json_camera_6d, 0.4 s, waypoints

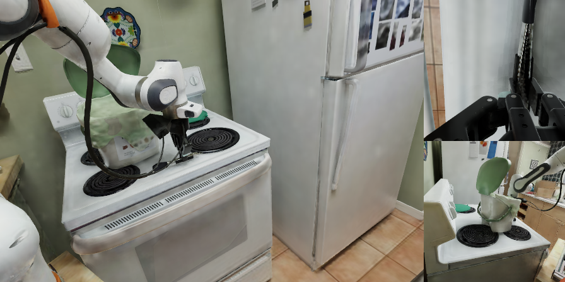R -105 59 867, 8 87 49, -52 -38 77, 16. Camera 434, -13 -89 -43
{"arm": {"position": [-0.105, 0.059, 0.867], "rotation": [-0.850, 0.314, -0.422, -0.520, -0.380, 0.765], "gripper": 0.016}}

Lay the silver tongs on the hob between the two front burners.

{"arm": {"position": [-0.105, 0.061, 0.880], "rotation": [-0.858, 0.319, -0.403, -0.506, -0.390, 0.769], "gripper": 0.056}}
